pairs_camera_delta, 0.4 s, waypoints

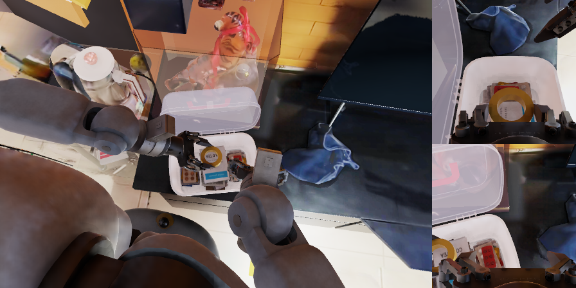R 105 49 736, 11 -21 97, 98 19 -7, 94. L -13 35 803, 66 22 72, 8 93 -36, 60. Camera 908, 0 -36 -93

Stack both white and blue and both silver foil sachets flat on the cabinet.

R: position x=-7 y=+3 z=+2 rotation rx=-0.5 ry=-0.3 rz=-1.3 grip=+1 | L: position x=-88 y=+4 z=-17 rotation rx=+0.1 ry=+0.6 rz=-0.1 grip=-8
